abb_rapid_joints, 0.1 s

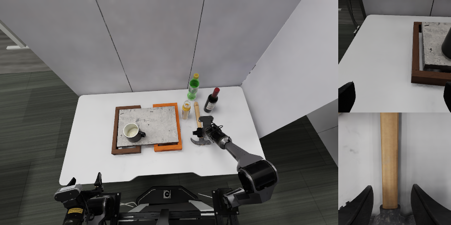R joints 18 101 -51 -16 27 29, 349 -227 64, 36 1 -93, 1 -100 -1, 41. L joints 2 0 -27 7 63 -5, 107 335 238, 84 15 -53, 16 -99 -4, 99. Camera 66 -22 928, 44 -1 -90, -4 -100 -1
T_ROB_R: MoveAbsJ [17.7,100.5,-51.2,-16.1,27.5,28.7], vmax, fine, tool0;
T_ROB_R: g_MoveTo 41.3;
T_ROB_L: MoveAbsJ [1.7,-0.2,-27.1,6.8,62.7,-5.3], vmax, fine, tool0;
T_ROB_L: g_MoveTo 99.4;

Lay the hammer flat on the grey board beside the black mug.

T_ROB_R: MoveAbsJ [17.6,100.8,-51.8,-16.7,26.8,28.8], vmax, fine, tool0;
T_ROB_R: g_MoveTo 39.9;
